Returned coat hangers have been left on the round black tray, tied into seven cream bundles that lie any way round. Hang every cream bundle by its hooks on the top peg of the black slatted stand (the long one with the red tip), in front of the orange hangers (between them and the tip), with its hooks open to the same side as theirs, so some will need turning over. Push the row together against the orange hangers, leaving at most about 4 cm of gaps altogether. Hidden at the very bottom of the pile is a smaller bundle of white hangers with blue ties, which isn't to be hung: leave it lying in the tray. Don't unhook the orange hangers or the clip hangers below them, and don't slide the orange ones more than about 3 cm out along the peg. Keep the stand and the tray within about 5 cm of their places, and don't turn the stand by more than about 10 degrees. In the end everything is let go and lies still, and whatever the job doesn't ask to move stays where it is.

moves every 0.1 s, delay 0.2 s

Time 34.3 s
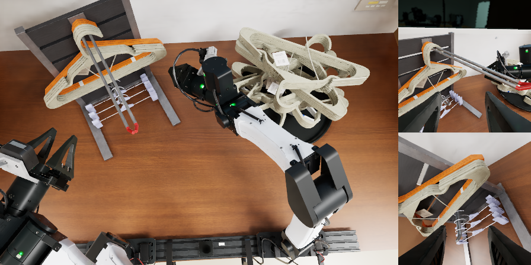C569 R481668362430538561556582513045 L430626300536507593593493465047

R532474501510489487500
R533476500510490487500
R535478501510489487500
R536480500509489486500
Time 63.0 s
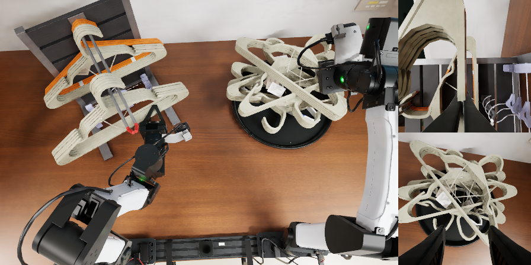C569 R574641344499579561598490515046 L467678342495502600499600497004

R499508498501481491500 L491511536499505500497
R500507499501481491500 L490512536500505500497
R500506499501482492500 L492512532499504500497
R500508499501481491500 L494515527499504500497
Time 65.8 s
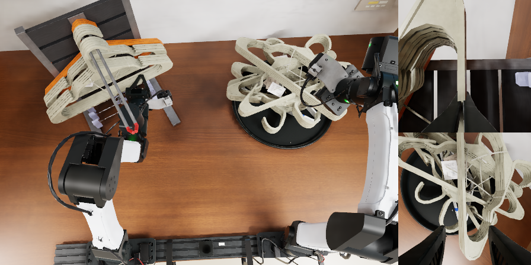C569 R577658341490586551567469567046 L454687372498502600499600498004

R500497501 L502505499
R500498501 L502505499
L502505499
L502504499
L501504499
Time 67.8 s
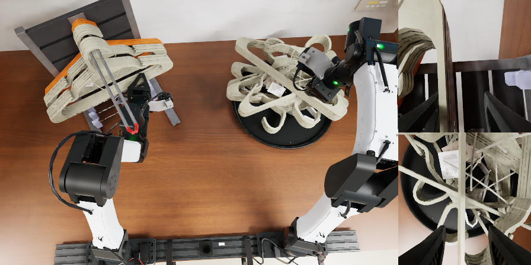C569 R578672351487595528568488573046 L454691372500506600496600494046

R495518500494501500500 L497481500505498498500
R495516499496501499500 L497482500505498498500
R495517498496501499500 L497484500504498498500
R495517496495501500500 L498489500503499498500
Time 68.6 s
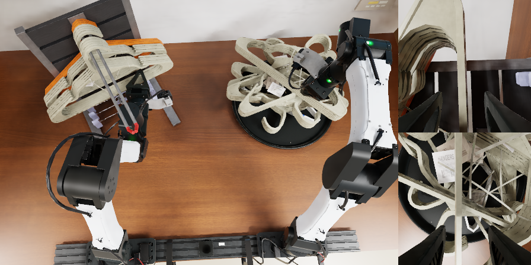C569 R577678354487596524568491573046 L454687372499503600497600497046

R494521494495501500500
R495518493495501500500
R496514493495500500500
R496511493495500500500
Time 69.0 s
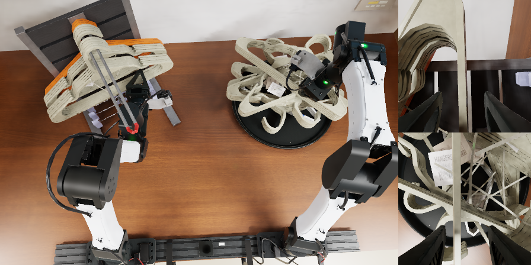C569 R577682355487596524568491573046 L454687372499503600498600497046

R496510493495500500488
R496510494495500500488
R496510494496500500494
R497509494496501500500
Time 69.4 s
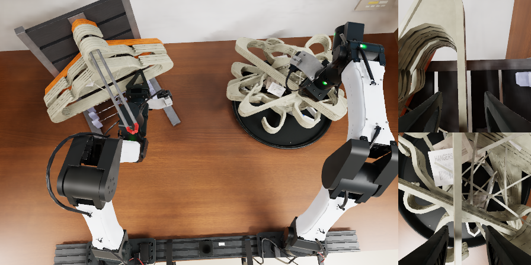C569 R576682355487596523568491573037 L454687372499503600498600497046

R498507494497501500500
R500503496
R500501497499500500466
R500499499500500500466
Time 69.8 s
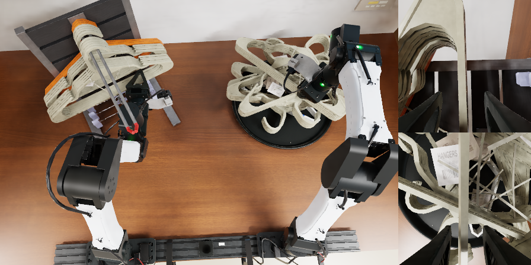C569 R576685354488597520568494573034 L454686372499503600498600497046

R500499500500500500490
R500499501501500500495
R501499501501500500495
R501499501500500500495
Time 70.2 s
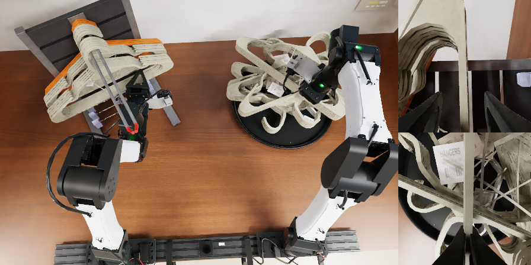C569 R575685353487597519568495573005 L454686372499503600498600497046

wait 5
R501498501
R500498502
R501498502
R501498502
R500499501
hold
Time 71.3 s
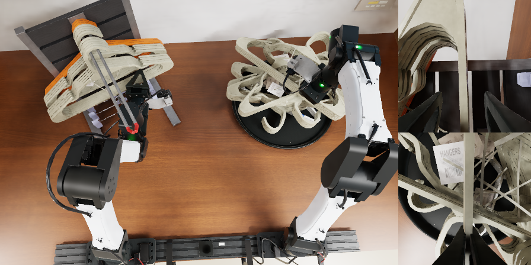C569 R575685353487597519569495573005 L454686372499502600498600497046

L502501488
L503501477
R500487501 L502503466
R500476501 L504506460497500499500
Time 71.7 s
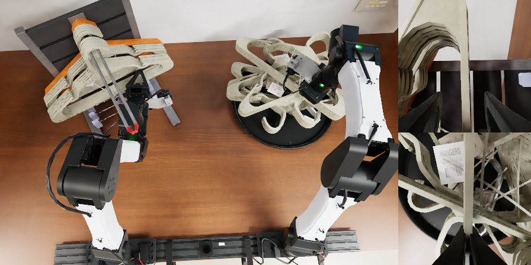C569 R575685353487597519569495573005 L454685371499501600498600499046

R500465502503500500495 L501506462495503494500
R499457505506499500495 L496503465494504489500
R493458503510497499495 L490498469492506484500
R487464501513495498495 L486496470491508480500
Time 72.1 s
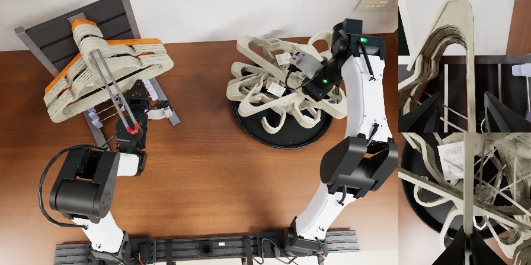C569 R576679352488598516569497573005 L455683361500501600501600499046

R475470494517491496495 L479491471492509477500
R465466488522488495495 L480489472492510474500
R457467480523487494495 L483490473491510474500
R455473478522487495495 L487490473491511474500
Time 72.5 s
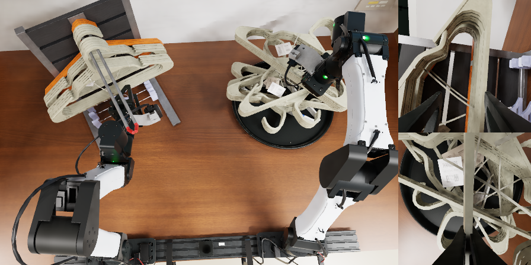C569 R573673354490596526566486574005 L447677353504507600519598492046

R467482481515490496495 L495496478493509480500
R469490481513491496495 L497496479494509480500
R468493482516491495495 L495497477492508480500
R470492481515492496495 L494496479493507482500
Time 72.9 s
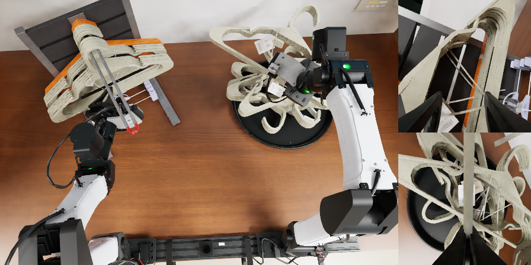C569 R559667350490589544554468577005 L440669347511511599540591486046

R468488479516492497495 L496489478495507481500
R468489481518492496495 L496487476494507480500
R472491481515493497495 L496486480495506482500
R471494480515493497495 L498479479497506481500
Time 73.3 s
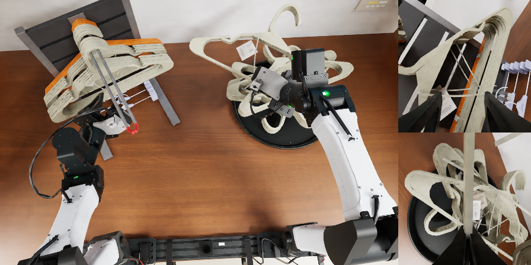C569 R548668346489582556544454577005 L435666340517515597555581478046

R471494481518493497495 L498478476496506480500
R475494482515495498495 L499482479497505482500
R474494480515494498495 L501477478498506482500
R473494482518494497495 L501479476495506479500
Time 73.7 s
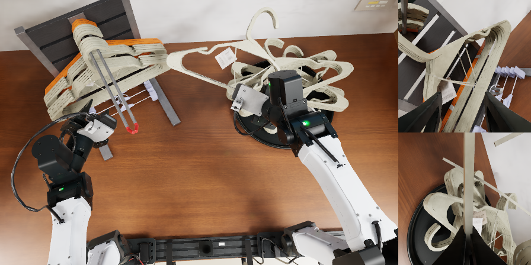C569 R538669341486574566535442573005 L432661333520517596567570474046

R478494483516495498495 L501481479496505482500
R478495481516494497495 L503476478497505482500
R476495481518494497495 L503477475495505480500
R480495482516495497495 L502480479496504482500
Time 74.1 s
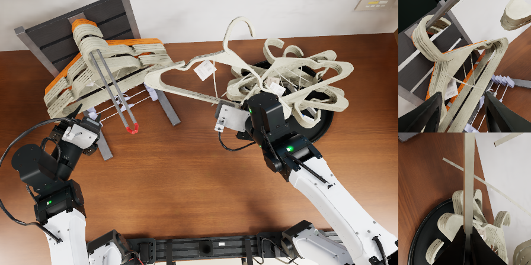C569 R525671335479563575526430567005 L430652325525515596579555471046

R481497479516494497495 L504475478497505481500
R480497478518494498495 L504476476495505479500
R484496480516495498495 L504480479496505482500
R486498476516494498495 L506476478497505482500
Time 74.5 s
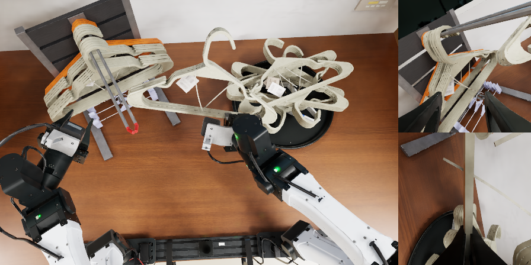C569 R515672330473552581518420557005 L428645318527514595587538469046

R486500474518494499495 L506477475495505479500
R490498477515494500495 L505480479496505482500
R491501474514493499495 L507478480497505483500
R491502471517493500495 L508479478496505481500
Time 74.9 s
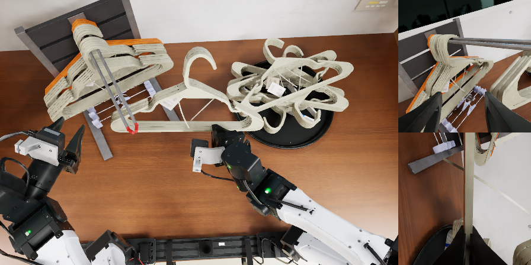C569 R508674323465539585512412546005 L428638311529513595592522469046

R492500473515493500495 L506482482497505484500
R493503471513493498495 L506484485498505485500
R492502469515492499495 L506486486498505485500
R492499472513493500495 L505489488498504487500
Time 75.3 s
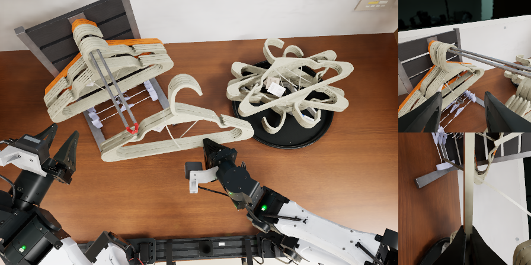C569 R501677313454526585506406533005 L429629303531510594595506468046

R490503472512492498495 L505493492499504491500
R486505470513491497495 L504498496499504495500
R488504474511492497495 L502500498499503496500
R485504478511492496495 L500500499500502498500
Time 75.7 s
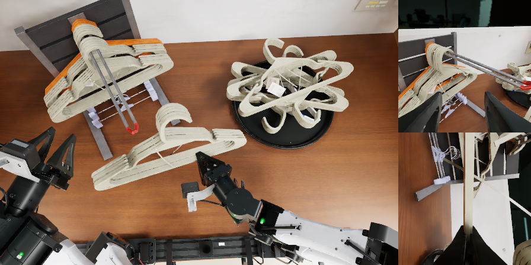C569 R495677303444513582505402519005 L430626300533508594594497467046

R484501483511493497495
R486500487509494498495
R488500495507496497495
R488495501505497499495 L499502501
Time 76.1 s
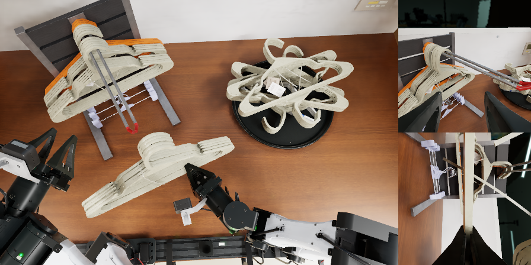C569 R488678296436506577501400508005 L430625300534508594594495466046

R486491503504497501495 L499502501
R486484505504497504495 L498502501
R488481506503498506495 L499503501
R492482507502499506495 L499502501
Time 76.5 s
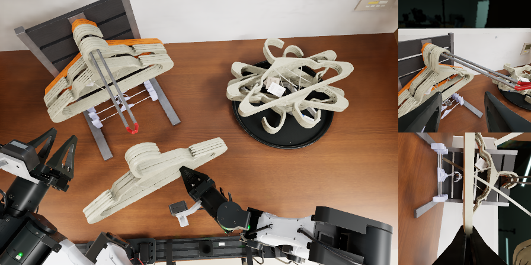C569 R485682296434508575493400505005 L430625300536507593593495465046

R493483507502499506495 L499502501
R493483507501499506495 L499502500
R492483508501499506495 L499502500
R494483506501499506495 L500502500
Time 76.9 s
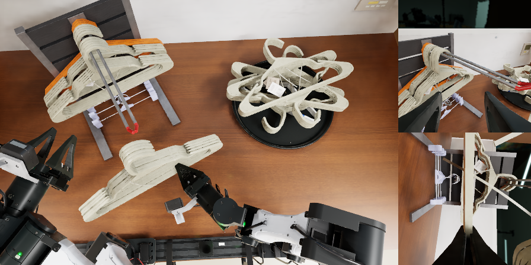C569 R482682298434508575493400504005 L430625300536507593593495465046

R496486503501499506495 L499502500
R498487501501499505495 L499502500
R498487501501499505495 L500502500
R498485501501499506495 L500502500
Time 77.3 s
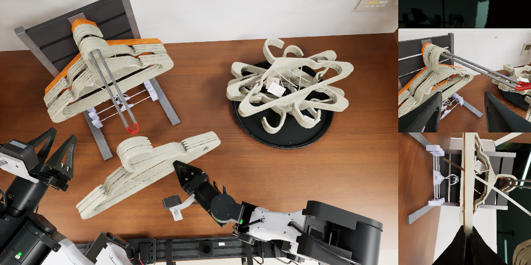C569 R481681300434507574493400504005 L430625300536507593593495465046

R499485501501500506495 L500502500
R499486501501500506495 L500502500
R499487501501500505495
R500491501501500504495
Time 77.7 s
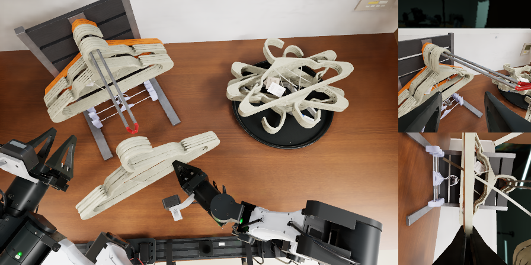C569 R481680300433506574494400503005 L430625300536507593593494465046

R501494500
R501496500
hold
hold
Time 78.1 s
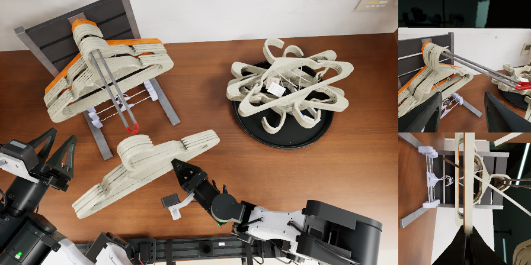C569 R480678300433503574497400502005 L430626300536507593593494465046

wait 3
R500500502
R499501505499500501495
R498500507
R496500508
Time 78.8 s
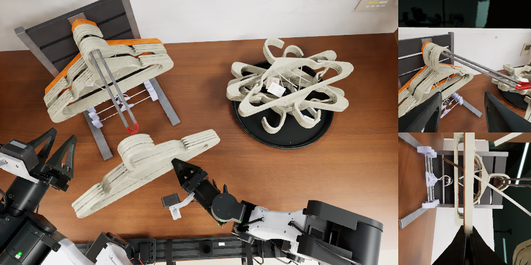C569 R480677300433503574498400502005 L430626300536507593593494465046

R494501508500499501495
R493503507
R492507507
R492508507
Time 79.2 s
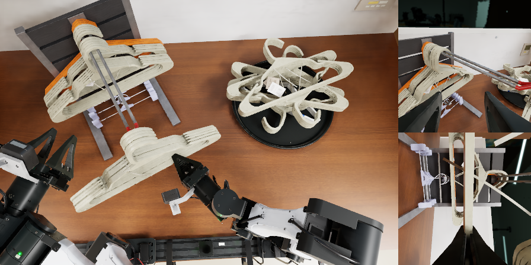C569 R480675303433500575502400502005 L430626300536507593593494465046

R492508507
R492507507
R492507508
R492507508
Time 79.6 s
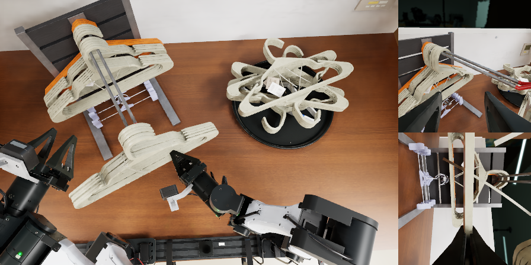C569 R479676305433500574502400502005 L430626300536507593593494465046

R492507508
R492508507
R492509507
R493509508
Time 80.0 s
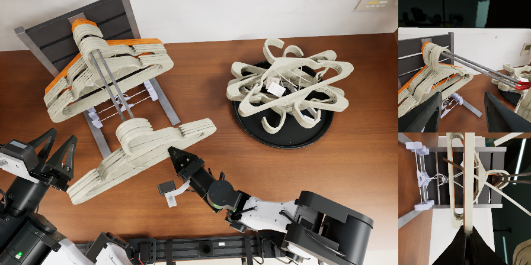C569 R478675308433500574502400502005 L430626300536507593593494465046

R493509508
R493509508
R492509507
R492510508
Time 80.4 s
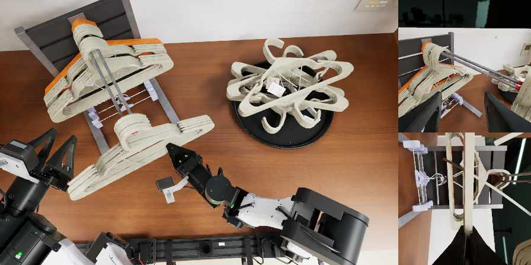C569 R476675310433500574502400502005 L430626300536507593593494465046

R492509508
R492511508498500498495
R492511508498500497495
R492511508498500497495
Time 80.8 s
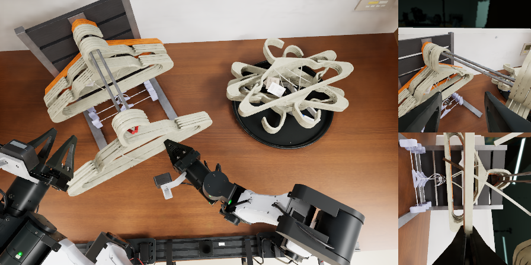C569 R475674313433499574503400501005 L430626300536507593593494465046

R494511506498500497495
R495512503498499497495
R496513501498499497495
R497513501498500497495
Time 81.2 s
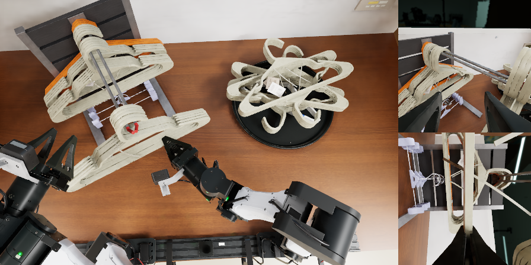C569 R474674315433499574503400502005 L430626300536507593593494465046

R497513501498500497495
R497512502498500497495
R498510501499500497495
R498505501
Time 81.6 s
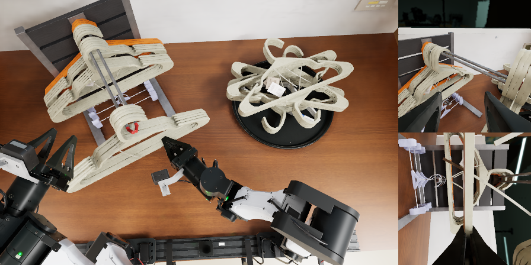C569 R473675315433500574503400502005 L430626300536507593593494465046

hold
hold
hold
hold
